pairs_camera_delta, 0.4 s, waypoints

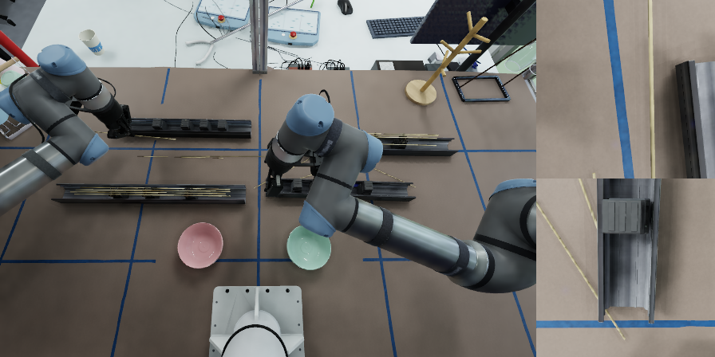R -2 -6 703, -27 36 90, 0 93 -37, 88. L -477 -155 828, -2 36 93, 9 -93 36, 2. Camera 808, 2 -37 -93

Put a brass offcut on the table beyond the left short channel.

R: position x=+0 y=+0 z=+0 rotation rx=-0.1 ry=+0.0 rz=+0.0 grip=-1 | L: position x=-1 y=-6 z=-3 rotation rx=+0.0 ry=+0.0 rz=-0.1 grip=-1
